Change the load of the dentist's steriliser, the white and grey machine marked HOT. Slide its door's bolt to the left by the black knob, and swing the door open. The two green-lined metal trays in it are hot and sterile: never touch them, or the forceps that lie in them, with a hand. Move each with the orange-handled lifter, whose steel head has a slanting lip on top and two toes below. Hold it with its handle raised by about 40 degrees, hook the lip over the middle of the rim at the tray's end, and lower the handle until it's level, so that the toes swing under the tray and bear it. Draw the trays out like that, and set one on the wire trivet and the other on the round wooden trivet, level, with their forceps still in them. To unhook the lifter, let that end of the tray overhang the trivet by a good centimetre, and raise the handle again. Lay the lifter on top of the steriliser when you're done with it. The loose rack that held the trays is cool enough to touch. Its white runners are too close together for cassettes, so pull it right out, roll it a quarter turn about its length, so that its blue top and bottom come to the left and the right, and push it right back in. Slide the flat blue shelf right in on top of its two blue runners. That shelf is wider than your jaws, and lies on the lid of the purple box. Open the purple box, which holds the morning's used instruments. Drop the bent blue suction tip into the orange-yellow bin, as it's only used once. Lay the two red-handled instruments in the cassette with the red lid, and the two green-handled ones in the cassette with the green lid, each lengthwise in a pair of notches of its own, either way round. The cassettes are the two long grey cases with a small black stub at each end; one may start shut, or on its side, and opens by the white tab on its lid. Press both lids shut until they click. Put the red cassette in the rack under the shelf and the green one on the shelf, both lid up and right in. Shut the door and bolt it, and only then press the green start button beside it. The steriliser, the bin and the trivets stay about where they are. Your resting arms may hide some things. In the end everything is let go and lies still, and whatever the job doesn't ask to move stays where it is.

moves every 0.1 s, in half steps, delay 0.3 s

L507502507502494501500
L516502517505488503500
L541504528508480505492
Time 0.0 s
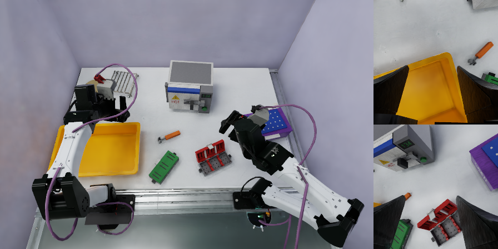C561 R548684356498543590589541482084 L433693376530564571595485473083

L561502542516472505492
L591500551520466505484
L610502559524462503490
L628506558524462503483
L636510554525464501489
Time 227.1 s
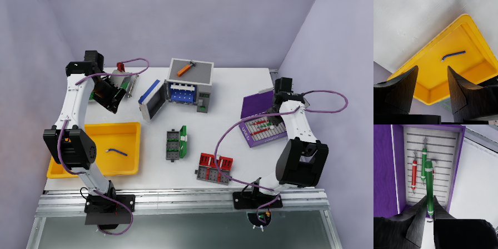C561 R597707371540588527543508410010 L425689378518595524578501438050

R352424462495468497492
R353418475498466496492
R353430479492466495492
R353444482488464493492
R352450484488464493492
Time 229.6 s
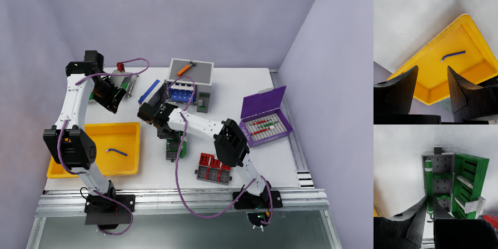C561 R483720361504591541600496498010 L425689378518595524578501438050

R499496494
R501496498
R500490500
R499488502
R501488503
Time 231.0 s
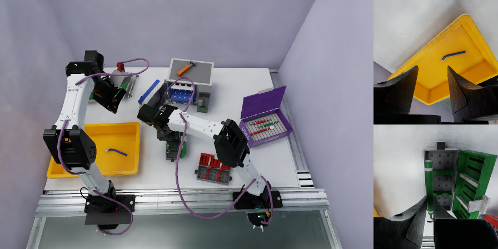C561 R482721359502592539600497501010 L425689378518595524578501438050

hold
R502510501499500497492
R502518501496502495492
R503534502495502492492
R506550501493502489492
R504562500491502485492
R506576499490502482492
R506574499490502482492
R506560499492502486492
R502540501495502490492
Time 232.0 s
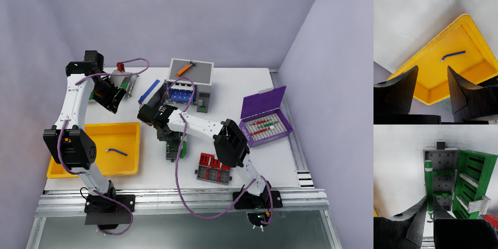C561 R482723359504592538600495501010 L425689378518595524578501438050

R501528503495502492492
R501526503497502493492
R502526501497502493492
R504528500495502492492
R504528500495502492492
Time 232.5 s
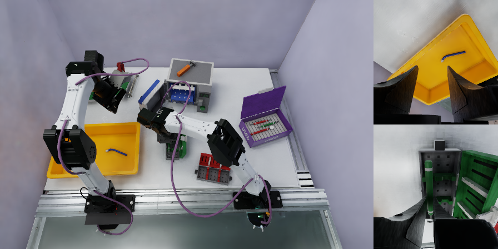C561 R483728359508593536600491501010 L425689378518595524578501438050

R504526500497502493492
R504516500
hold
R501496503
R501496503
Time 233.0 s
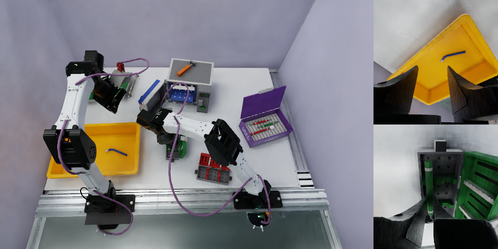C561 R483732358511594534599488502010 L425689378518595524578501438050

R499496502
hold
hold
hold
hold
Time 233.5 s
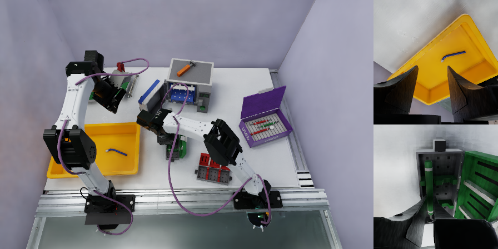C561 R483732358511594534599488501010 L425689378518595524578501438050

hold
hold
R501498503500500500514
R501498503500500500509
R501498503500500500507
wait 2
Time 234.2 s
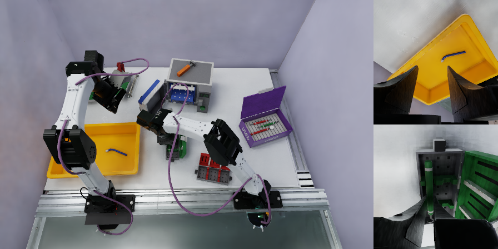C561 R483732358511594534599488501015 L425689378518595524578501438050

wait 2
R497484501502500504500
R496466502505500508500
R495434504508500514500
R492402505512500522500
R502372504516504527500
R512356503518506528500
R549370500512518522500
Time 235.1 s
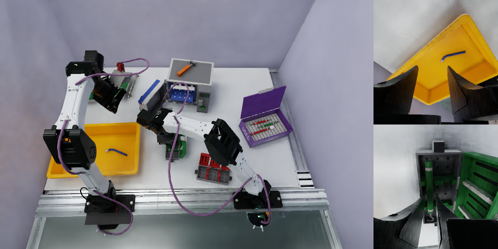C561 R483729359509593535600490500018 L425689378518595524578501438050

R586396497507528511500
R629428500501538506500
R653442503501544503500
R668456506501544506500
R671462509505544508500
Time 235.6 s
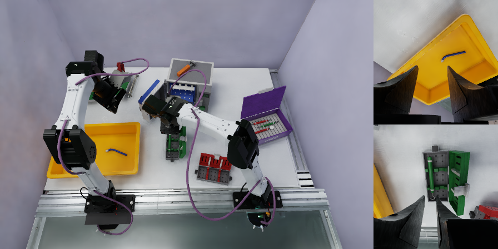C561 R490705361499591542599506490018 L425689378518595524578501438050

R672480510505542508500
R668494514505540508500
R662512520506538509504
R658522523506534509500
R653532527506532509500
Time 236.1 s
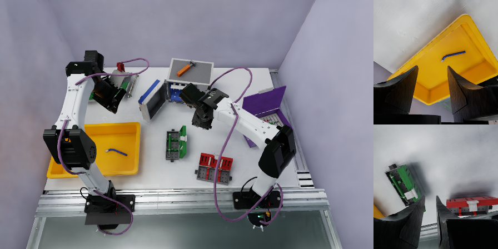C561 R526698363511590541591508460018 L425689378518595524578501438050

R649534529508528510500
R646542534509530508500
R644546537511532509500
R643548542512538507500
R641550545514542508500
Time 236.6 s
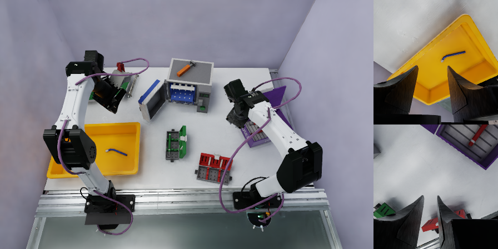C561 R562703368523590537573510432021 L425689378518595524578501438050

R622548543512546507500
R603554538509548508500
R564550530502536508500
R537540523502528508500
R514524518503516507500
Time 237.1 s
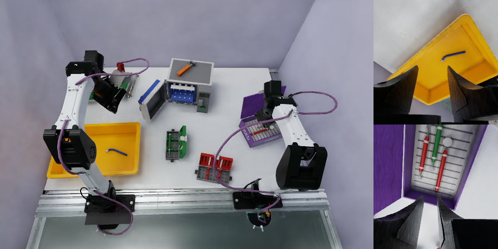C561 R591710373533589532547514413021 L425689378518595524578501438050

R503508518507508504500
R497500520508502503500
R498500518508502503500
R498500518506500501500
R498500518506500501500
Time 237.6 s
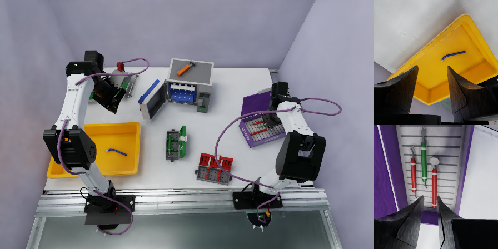C561 R598716374535591524533513406021 L425689378518595524578501438050

R498500515506500501500
R495500511
R496500507
R496502502
R496502500
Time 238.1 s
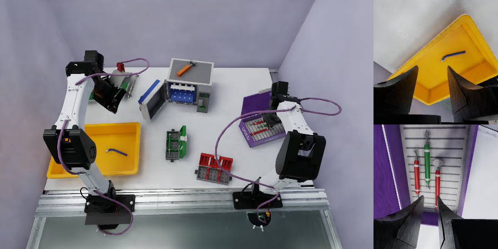C561 R598716375535590526532515406021 L425689378518595524578501438050

R497502498
R497502498
R498502496
R498502496
R498502496
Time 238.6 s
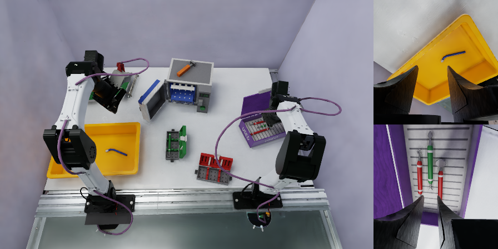C561 R598716376535590528532516407021 L425689378518595524578501438050

R498502496
R499502497
R499502497
R500508496496500500500
R499516494493498500500
R497530493490498501500
R498540492485498502500
R497550489482496503500
R498556487480496502500
R497552486482496503500
R497546486485496502500
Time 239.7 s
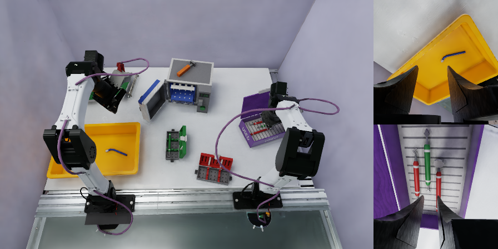C561 R597720376534591523532512406021 L425689378518595524578501438050

R498538487487496502500
R498532487487496502500
R498522487490496501500
R497514489493496500500
R498508492
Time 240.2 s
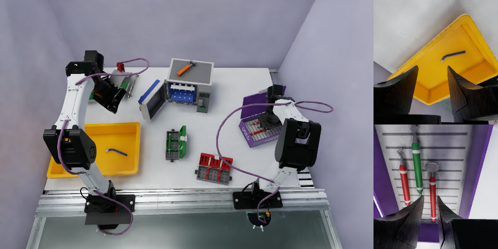C561 R597728374532594514532503405021 L425689378518595524578501438050

R498506492
R498506492
R498506492
R498506492
R498506492
R500504493
R499504494
hold
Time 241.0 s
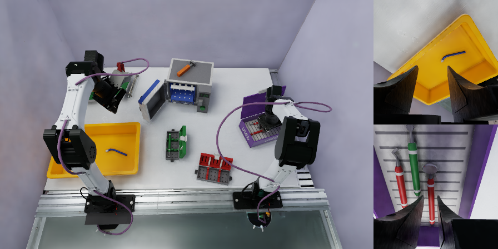C561 R597730374531594512532502405021 L425689378518595524578501438050

hold
hold
R501500498500500500479
R501500498500500500479
R500500500502502501488
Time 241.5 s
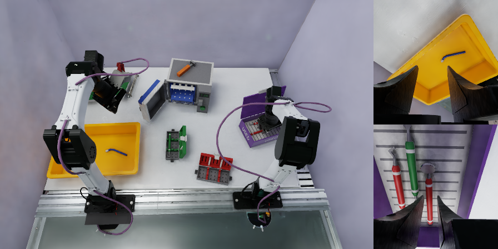C561 R597730373531594512533501406021 L425689378518595524578501438050

R499500502502502501492
R499500502502502501492
R499500502502502501492
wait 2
R500482504507502500492
R500464507514502497492
R501432510525500497492
R502398515536500494492
R497376520542496493492
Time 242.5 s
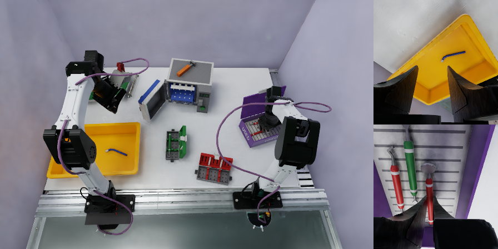C561 R597730373531594511534500406009 L425689378518595524578501438050

R494372517543490491492
R469396497526468492492
R444418480510446495492
R414436453497416493492
R397444431489396491492
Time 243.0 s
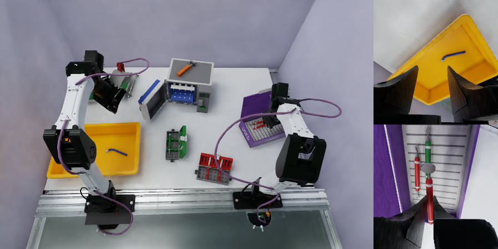C561 R596714375533589531536519408009 L425689378518595524578501438050

R389446413487380487492
R390446401488374485492
R397452394492372483492
R404460389494372482492
R409470389501372484492
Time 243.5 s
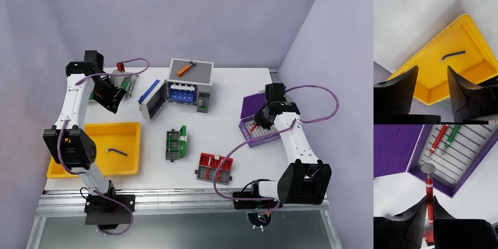C561 R577701365512588547582518445009 L425689378518595524578501438050

R413480390503374483492
R412496396509374485492
R409506404514376485492
R401526413521378489492
R392536424526382492492
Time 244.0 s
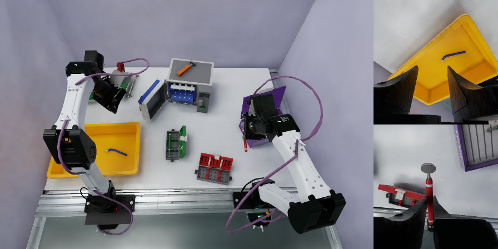C561 R560695347486587547599510511009 L425689378518595524578501438050

R380554435531386500492
R368558451535390508492
R378562465532406513492
R390558472528420515492
R424548481519446512492
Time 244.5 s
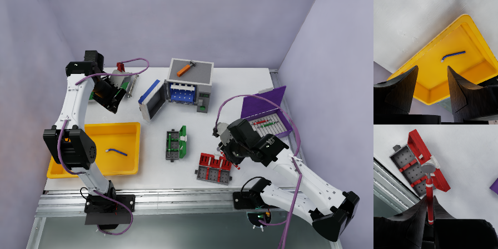C561 R541706327460586531562500578009 L425689378518595524578501438050

R452542482510462504492
R469518493507478504492
R476498501506488506492
R477486507505492510492
R479484508505494510492
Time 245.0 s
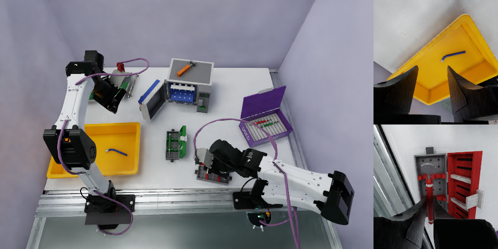C561 R529723318452586516523494597009 L425689378518595524578501438050

R482486506505494508492
R485486505503496507492
R486488503503496507492
R489490503
R491490504
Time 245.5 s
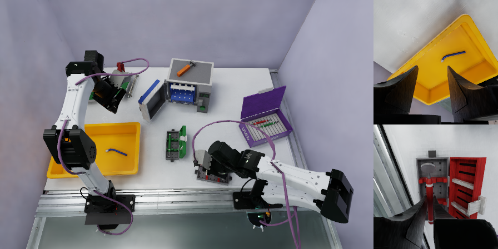C561 R528722319450585517522493597009 L425689378518595524578501438050

R493492503
R496492502
R497494501
R497494501
R496494502
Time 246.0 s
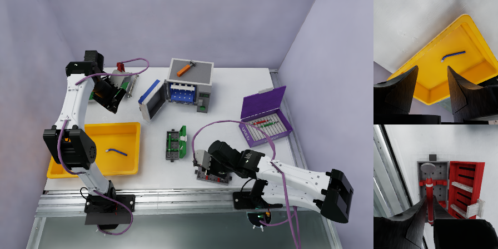C561 R527722319448584517520493598009 L425689378518595524578501438050

R498494503
R499494502
R499496502
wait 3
R501508498497502493492
R504518498495502490492
R506534494488502481492
R511550490485502474492
R515554488483502471492
R516552486485502472492
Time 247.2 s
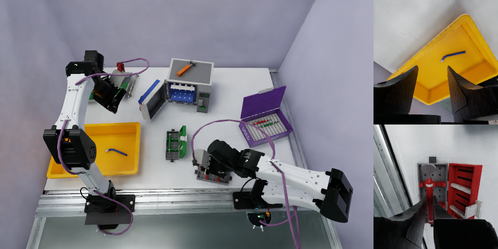C561 R526721319448584516520493598009 L425689378518595524578501438050

R514540490488502478492
R514532490490502482492
R513522494494504487492
R510514495496504491492
R508508495497504493492
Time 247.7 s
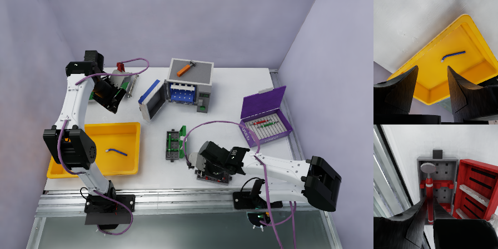C561 R528731318463593507518499598009 L425689378518595524578501438050

R508508495497504493492
R509508496497504493492
R509510496497504493492
R509508496499502494492
R509506496
R508504498
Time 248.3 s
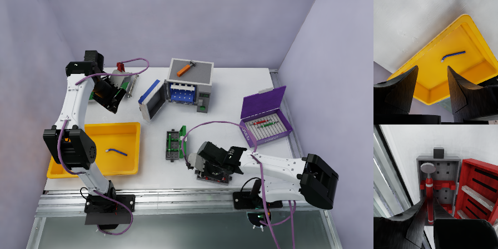C561 R528731317464593507518500598010 L425689378518595524578501438050

R508504498
R508504498
R507504497
R506504499
R504504498
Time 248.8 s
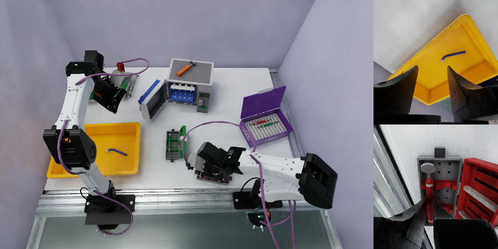C561 R528732317465594506519501598010 L425689378518595524578501438050

R504504498
R504504498
R504504498
R504504498
R504502498
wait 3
R500500500500500500514
R500500500500500500509
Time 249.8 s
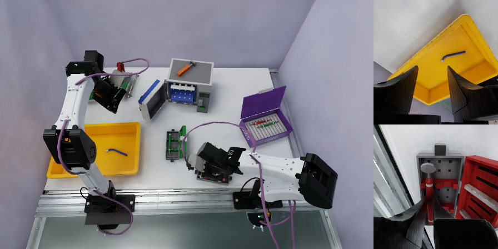C561 R529732317466594506519501598010 L425689378518595524578501438050

R500500500500500500507
hold
hold
hold
hold
R495482504505500508500
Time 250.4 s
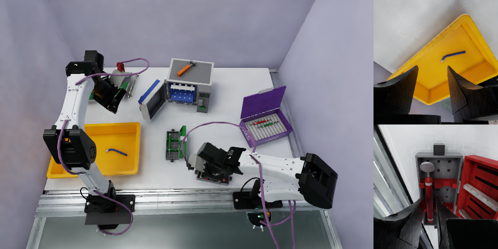C561 R529732317466594506519500598018 L425689378518595524578501438050

R491468506508500517500
R485440509515502528500
R483420513520504536500
R497416517516518531500
R513420517509532524500
R541430525495558511500
R559430534485580505500
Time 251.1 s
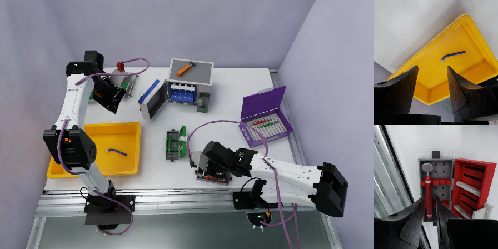C561 R527723318453587514520495598018 L425689378518595524578501438050

R572426554481602505500
R577428562478612505500
R580438576479616511500
R580444583483616513500
R585458598488618516504
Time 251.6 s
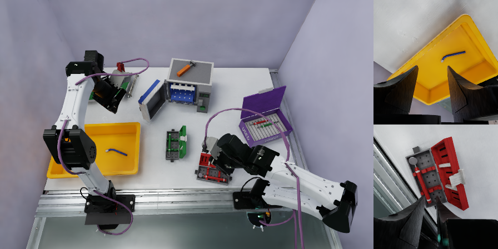C561 R535710323455584530556500583018 L425689378518595524578501438050

R586466608489616517500
R597480621493618519505
R606486629499618521500
R617494638506618520500
R625496648512618519500
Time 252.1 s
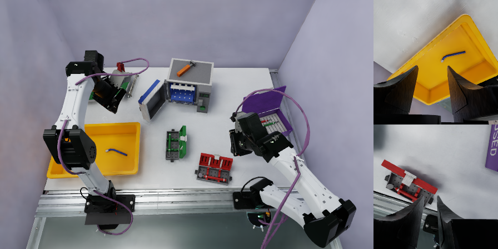C561 R552703340479586547597512522021 L425689378518595524578501438050

R635500650517614515500
R642502651519612514500
R646510640520606510500
R649512632521604508500
R634512614518588504500
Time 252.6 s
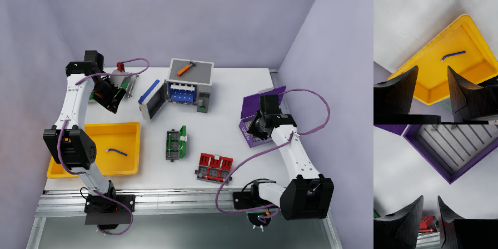C561 R578709362511589544580518443023 L425689378518595524578501438050

R622510599515576502500
R594504577513554501500
R575500561510538499500
R550494541509524496500
R535488531508514495500
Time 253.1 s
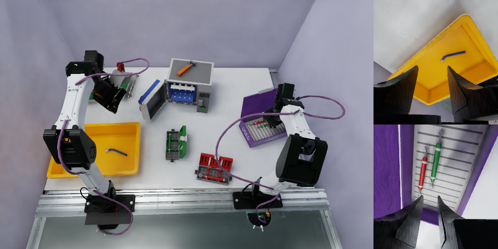C561 R599716378526590536544522413023 L425689378518595524578501438050

R526486526509510494500
R526486523509508494500
R524486522509506494500
R524488522506506494500
R522488518506506494500
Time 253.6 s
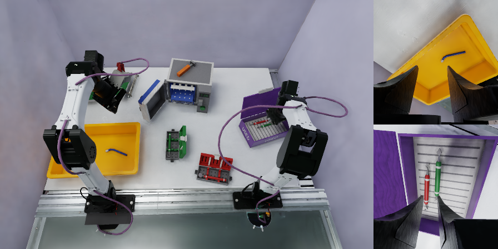C561 R603717381529590534534523409023 L425689378518595524578501438050

R518492513505504496500
R508498505
hold
hold
hold
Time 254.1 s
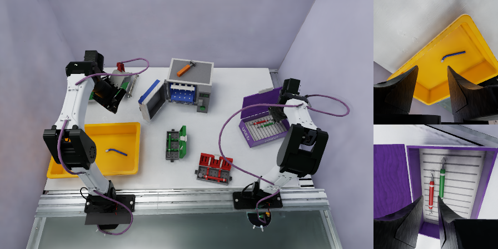C561 R606716384532588536532526409023 L425689378518595524578501438050

R497502498
hold
R497502498
R497502498
R497502498
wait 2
R498508496496500502500
R498516496494500501500
R497530493491500504500
R498540492488500504500
R496550491485498505500
R496556488482498506500
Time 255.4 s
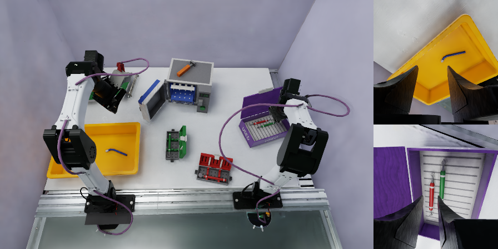C561 R607717385532588535532525409023 L425689378518595524578501438050

R496554488482498506500
R497550486484500507500
R496538488488500504500
R496528491491498504500
R498518492493498503500
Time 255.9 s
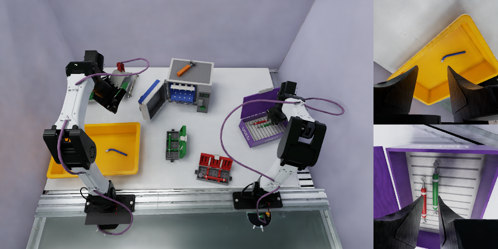C561 R606725383530592527531517407023 L425689378518595524578501438050

R497512493
R499508494
R499504494
R499504494
R499504494
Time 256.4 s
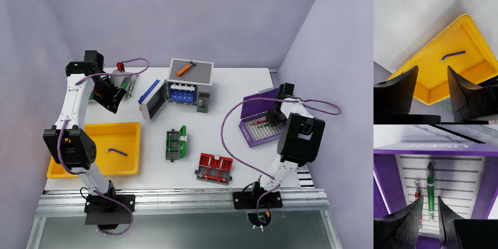C561 R606729382528593523531514406023 L425689378518595524578501438050

R499504494
R499504494
R498504496
R498504496
R496502495
R496502495
R496502495
R496502495499500502477
R496502495499500502477
R498502496500500500487
R499502497500500500492
R499502497500500500492
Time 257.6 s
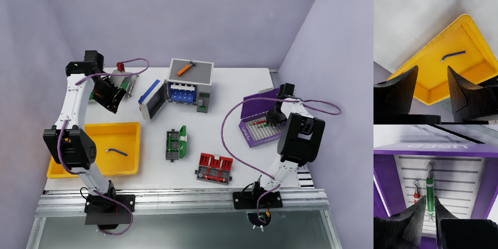C561 R606730382528593523531513406010 L425689378518595524578501438050

R498502496500500500492
hold
hold
hold
hold
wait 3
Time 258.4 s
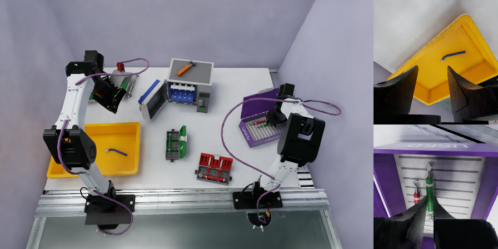C561 R606730382528593523531514406010 L425689378518595524578501438050

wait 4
R500486500503500499492
R499468502507500497492
R501438506518500494492
R503406511527500491492
R503378521536500487492
R502362527542498486492
R480382509528490489492
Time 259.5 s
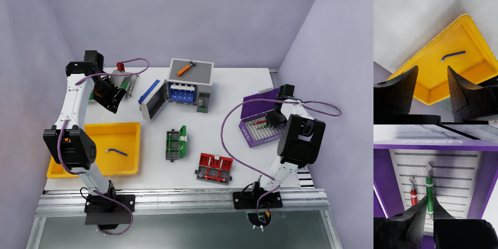C561 R605727380528593524531514406010 L425689378518595524578501438050

R460402492512482491492
R425414465493466493492
R403414447481454493492
R394394436479444489492
R393380426478442486492
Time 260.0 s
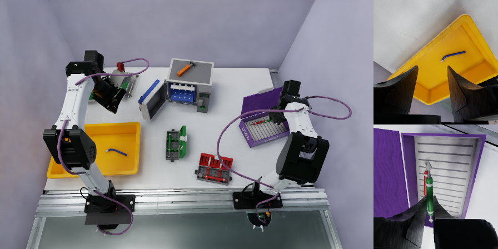C561 R602712378530589535536523410010 L425689378518595524578501438050

R391376425481442481492
R394380425483444478492
R386402437487446475492
R381418450492448474492
R368446470499454476492
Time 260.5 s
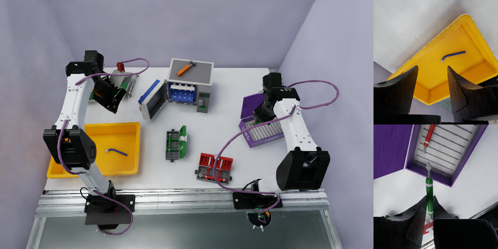C561 R575695365520593530571507430010 L425689378518595524578501438050

R356474489504460479492
R349506505506466483492
R342522515510470487492
R343536525514474490492
R342544531516476493492
